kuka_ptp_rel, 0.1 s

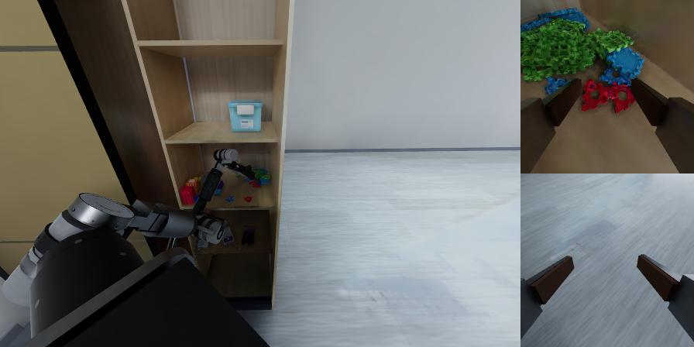R joints 111 -76 -85 -78 17 52 -8, 703 -486 -211, 75 -1 -66, -2 -100 0, 74. L joints -128 -74 79 -86 -24 86 12, 797 666 39, 68 -14 -72, -9 -99 11, 55. Torso joints 494. Base. Head 40 29. Camera 113 35 584, 67 57 -48, 64 -77 -1

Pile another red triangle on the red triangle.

L: PTP_REL {A1 0.29, A2 -0.05, A3 0.31, A4 0.18, A5 0.48, A6 -0.72, A7 0.30}
L: GRIP(56.0)
